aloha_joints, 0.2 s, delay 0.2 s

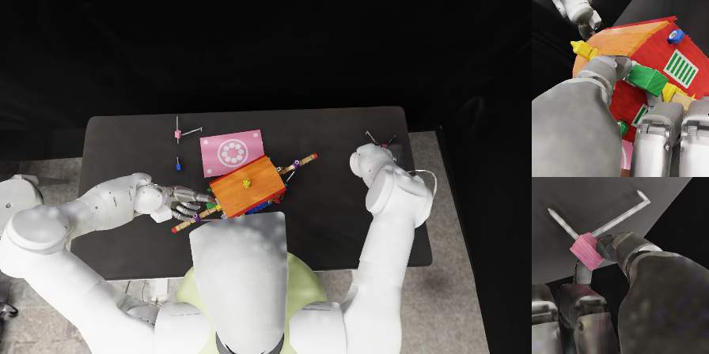R joints 101 -21 -84 61 47 -44 -15, 567 -467 53, 52 -2 -85, 20 97 10, 14, tips -38 -82 196, -36 -103 196, -20 -74 103, 1 -77 96, 20 -84 87. L joints 114 -50 -62 99 23 23 -17, 355 117 147, -28 -96 -9, 8 7 -99, 26, tips -45 75 198, -42 109 198, -20 74 102, 0 76 96, 18 82 86. Camera 58 -20 1217, 33 -2 -94, -3 -100 1
[1.987, -0.871, -1.078, 1.722, 0.410, 0.408, -0.301, 0.27, -0.045, 0.075, 0.198, -0.042, 0.109, 0.198, -0.020, 0.074, 0.102, 0.000, 0.076, 0.096, 0.018, 0.082, 0.086, 1.764, -0.370, -1.458, 1.072, 0.818, -0.765, -0.262, 0.15, -0.038, -0.082, 0.196, -0.036, -0.103, 0.196, -0.020, -0.074, 0.103, 0.001, -0.077, 0.096, 0.020, -0.084, 0.087]

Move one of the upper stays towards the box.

[1.998, -0.884, -1.086, 1.682, 0.413, 0.456, -0.326, 0.29, -0.044, 0.076, 0.198, -0.042, 0.108, 0.198, -0.020, 0.074, 0.102, 0.000, 0.076, 0.096, 0.018, 0.082, 0.086, 1.848, -0.373, -1.480, 1.146, 0.808, -0.767, -0.279, 0.00, -0.038, -0.082, 0.196, -0.036, -0.103, 0.196, -0.020, -0.074, 0.103, 0.001, -0.077, 0.096, 0.020, -0.084, 0.087]
